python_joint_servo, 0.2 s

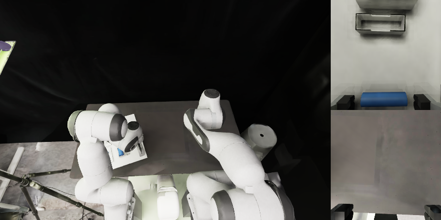R joints 0 -39 0 -159 -1 120 44, 331 -251 311, 1 -1 -100, 2 -100 1, 78. L joints -7 18 -4 -159 23 176 -98, 344 142 27, 0 0 -100, 95 31 0, 66. Camera -178 -7 1208, 57 -4 -82, -6 -100 1
right.servo_j([0.002, -0.677, -0.003, -2.767, -0.011, 2.098, 0.775])
right.gripper.move(0.078)
left.servo_j([-0.130, 0.315, -0.077, -2.773, 0.409, 3.079, -1.707])
left.gripper.move(0.066)

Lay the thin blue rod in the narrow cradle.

left.servo_j([-0.151, 0.316, -0.055, -2.776, 0.418, 3.091, -1.717])
left.gripper.move(0.060)
